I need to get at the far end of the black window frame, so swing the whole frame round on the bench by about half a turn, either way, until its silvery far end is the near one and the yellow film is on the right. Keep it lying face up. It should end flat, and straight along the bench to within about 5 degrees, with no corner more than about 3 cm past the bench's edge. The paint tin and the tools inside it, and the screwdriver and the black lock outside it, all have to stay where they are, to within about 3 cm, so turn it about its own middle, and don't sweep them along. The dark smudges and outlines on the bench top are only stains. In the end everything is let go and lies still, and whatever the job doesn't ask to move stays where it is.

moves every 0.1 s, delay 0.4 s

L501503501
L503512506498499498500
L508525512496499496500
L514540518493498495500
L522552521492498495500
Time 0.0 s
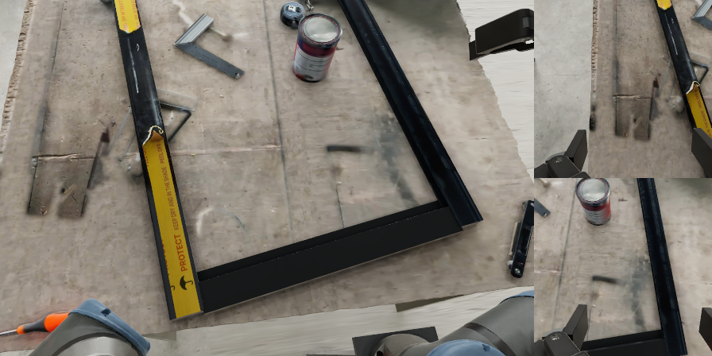C565 R581586336496588547599497514088 L405584313495588548599499511087

L530562523490497495500
L539571522489496495500
L548578518488495496500
L555582512488495498500
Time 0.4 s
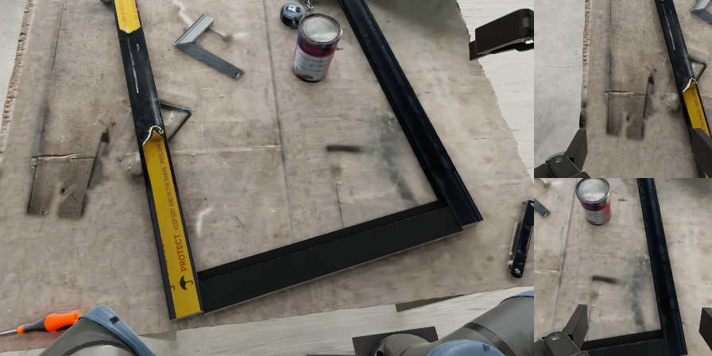C565 R581586336496588547599497514088 L409597319499591542599495513087

L561583504488496500500
L563581495489496503500
L562577486490496504500
L558571479492496506500
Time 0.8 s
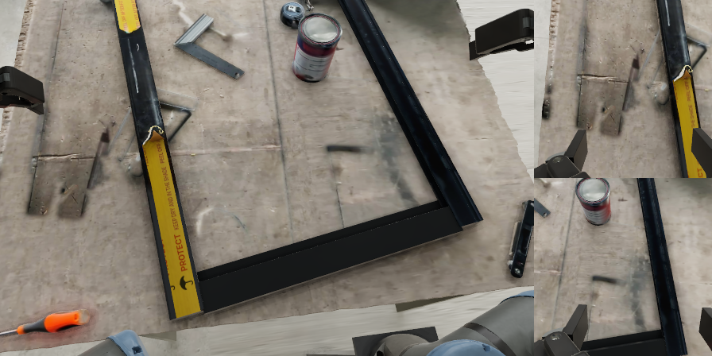C565 R581586336496588547599497514088 L426624326502596528598492520087

L551564474494496506500
L544554472496497506500
L534544473497498505500
L525532478498499504500
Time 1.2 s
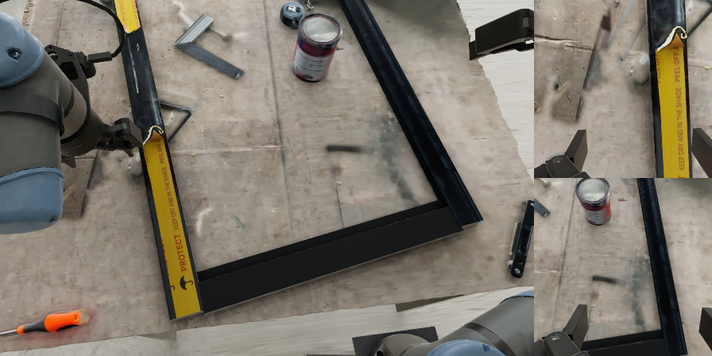C565 R581586336496588547599497514088 L448653322496599516597500525087

L514519485499499503500
L506508493
L501502498
hold
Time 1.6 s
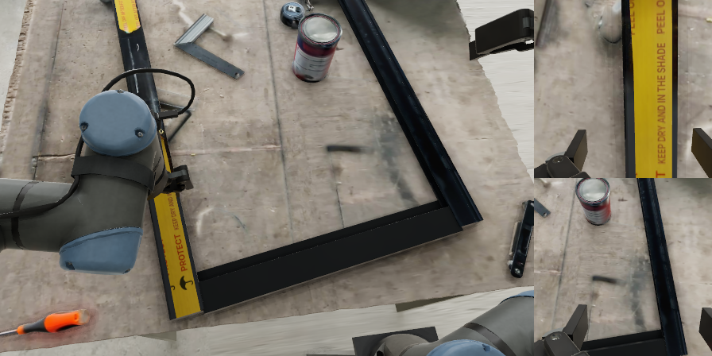C565 R581586336496588547599497514088 L462670313489599511596507528087

hold
hold
R499499502
R497497509
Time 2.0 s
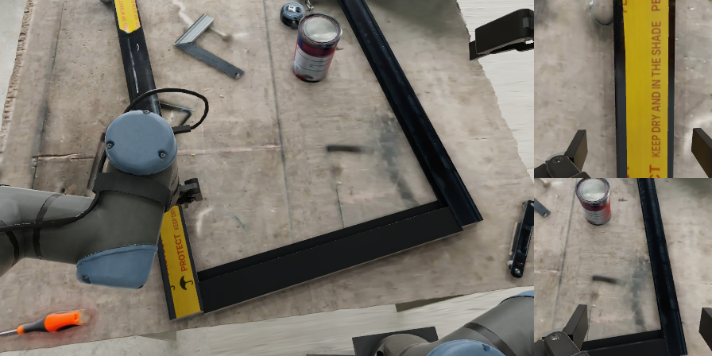C565 R581586336496588547599497514088 L464672311488599511595509529087

R493493520499499499500
R489490532498499499500
R486489543497499499500
R483491554497499499500
R481494565497498499500
R480500574496498499500
R481507583496498499500
